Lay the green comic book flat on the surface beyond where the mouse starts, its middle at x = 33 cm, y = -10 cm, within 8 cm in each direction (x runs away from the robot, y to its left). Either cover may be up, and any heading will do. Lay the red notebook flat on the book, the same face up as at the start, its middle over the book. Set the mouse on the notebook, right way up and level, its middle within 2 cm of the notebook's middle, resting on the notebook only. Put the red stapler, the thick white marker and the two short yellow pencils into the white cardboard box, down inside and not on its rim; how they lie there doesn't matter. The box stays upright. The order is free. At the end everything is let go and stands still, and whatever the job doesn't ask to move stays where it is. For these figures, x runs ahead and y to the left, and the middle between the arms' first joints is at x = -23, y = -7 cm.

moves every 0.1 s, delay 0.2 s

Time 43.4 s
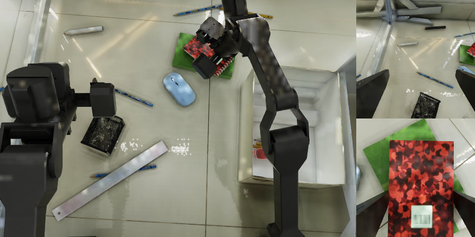C574 R532715357473593526565498576076 L454651312496566575600499506086

R500501501501500500511
R500500501501500500510
hold
hold
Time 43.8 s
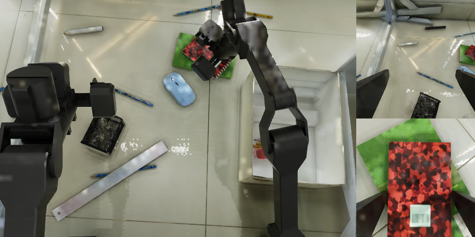C574 R532718357473593526565498576085 L454651312496566575600499506086

hold
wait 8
R501488497
R503475494
R496462481500503500500
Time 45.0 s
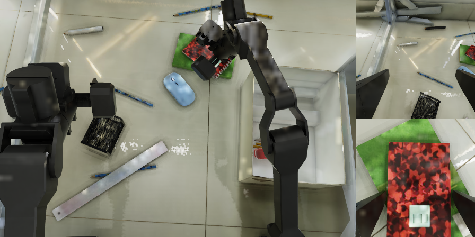C574 R532717357473593526565497576085 L454651312496566575600499506086

R488455469499506500500
R474463457499509501492
R465471451500511502492
R461496454501511502493
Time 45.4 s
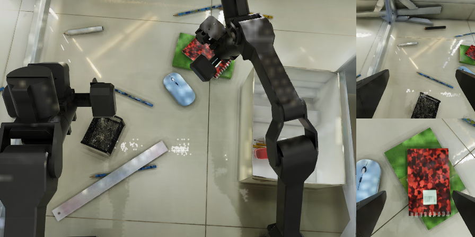C574 R529702348475593528569497573082 L454651312496566575600499506086

R460513461502509502500
R471527476501506502500
R482530490500504501500
R493518498
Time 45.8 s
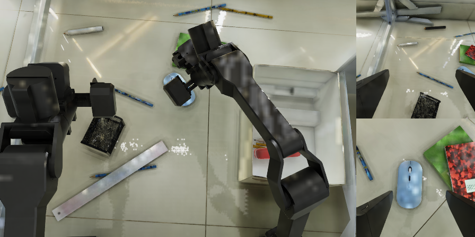C574 R514701331476592533578498563070 L454651312496566575600499506086

R498507499
hold
hold
hold
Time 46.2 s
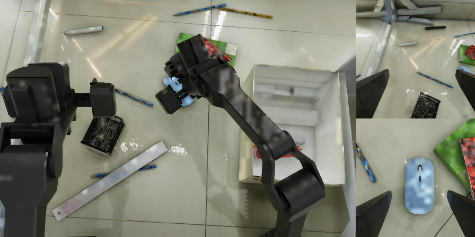C574 R511707329477591533579498561072 L454651312496566575600499506086

hold
R499512505
R498525509
R497532508
R496530506500501500500
R497522504
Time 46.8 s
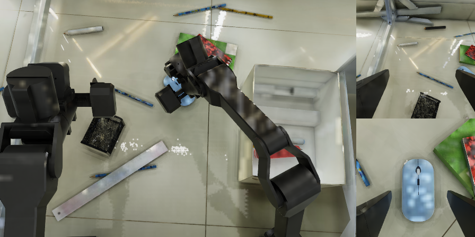C574 R511713331477591534579498561072 L454651312496566575600499506086

R498517501
R500509500499500500460
R500503500499500500460
R500500500500500500460
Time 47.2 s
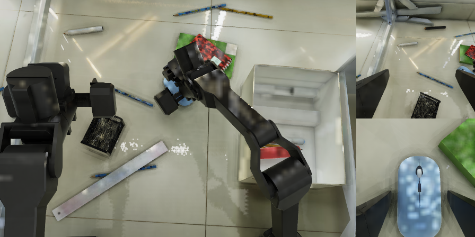C574 R510721332477591534580498560065 L454651312496566575600499506086

R500501500500500499460
R500502499500500499460
R499500500500500500460
hold
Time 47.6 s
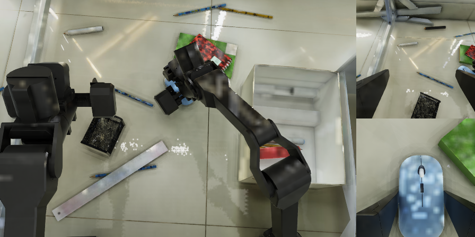C574 R510721333477591534580498560052 L454651312496566575600499506086

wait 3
R500493500
R500485500
R506472505500498500490
R511462511
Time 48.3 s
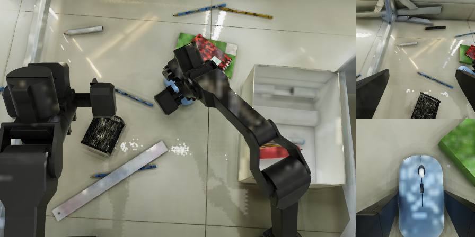C574 R510720332478592533580498560052 L454651312496566575600499506086

R523461523501495500490
R532464533501492499490
R538480541501490499490
R538495543501490499490
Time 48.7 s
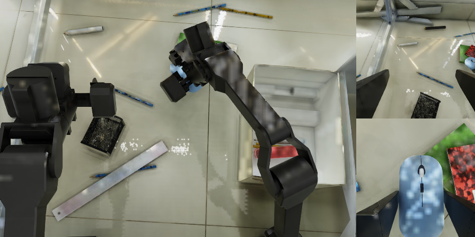C574 R516706339476591533577498564052 L454651312496566575600499506086

R530512535500492500490
R522521527500493500490
R511522515500496500490
R504520507
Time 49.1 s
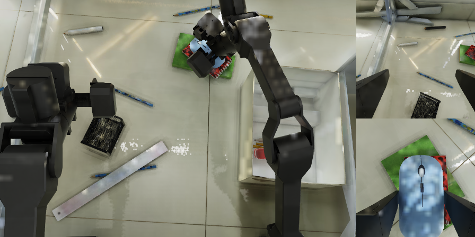C574 R529706355473592530569497573052 L454651312496566575600499506086

R500515502
R500511501
R500505500
hold
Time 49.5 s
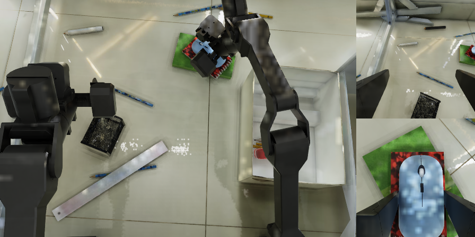C574 R531714358472592529567497574052 L454652312496566575600499506086

hold
hold
R500499500500500500528
R499499500500499500528
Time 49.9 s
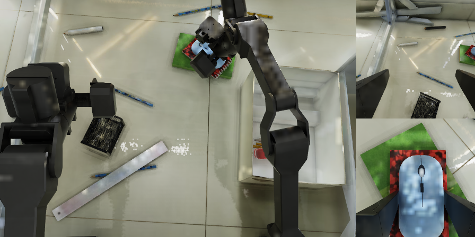C574 R531715358472592528567497574052 L454652312496566575600499506086

R500500500500500500526
R500500500500500500506
hold
hold
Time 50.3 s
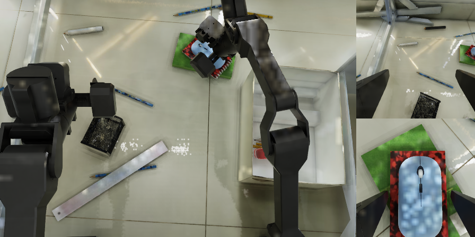C574 R531715358472592529567497574080 L454652312496566575600499506086

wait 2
R502490497
R504480494
R505465480503499501500
R507456468506499501500
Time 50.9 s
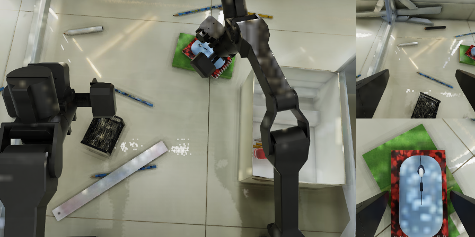C574 R531713357472592528567498574079 L454652312496566575600499506086

R506455455507499501500
R505455449508499501500
R505457444509499502500
R504459444509499502500
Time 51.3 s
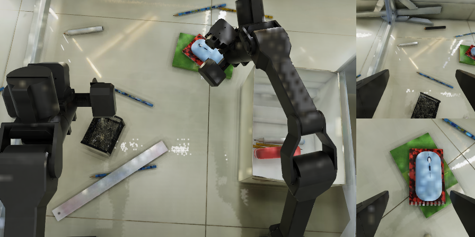C574 R534695344470589535566493575079 L454652312496566575600499506086

R504461445509499501500
R503463446509499501500
R503471457507499501500
R502478467505499501500
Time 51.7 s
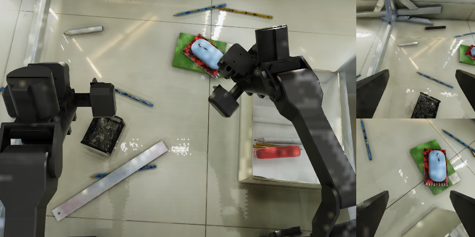C574 R537678322467582546565485574079 L454652312496566575600499506086

R501490483
R501497494
hold
hold
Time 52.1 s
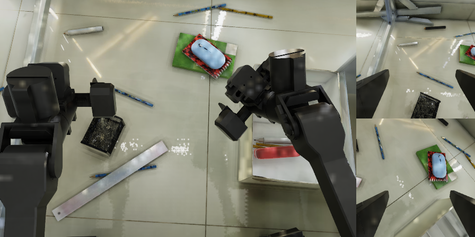C574 R538670311465579551564481574079 L454652312496566575600499506086

hold
hold
hold
hold
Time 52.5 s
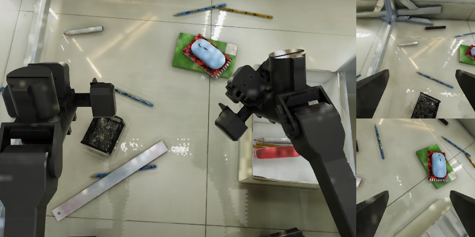C574 R538670311465579550564481574079 L454652312496566575600499506086

hold
hold
hold
hold
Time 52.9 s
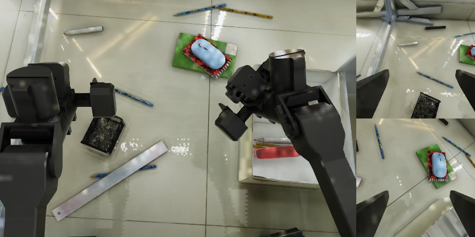C574 R538670311465579550564481574079 L454652312496566575600499506086

hold
hold
hold
hold
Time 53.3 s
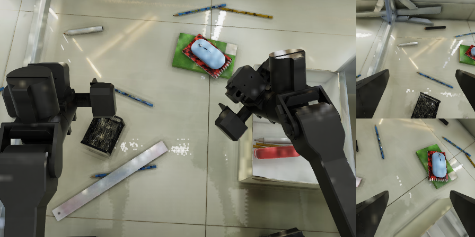C574 R538670311465579550565481574079 L454652312496566575600499506086

done
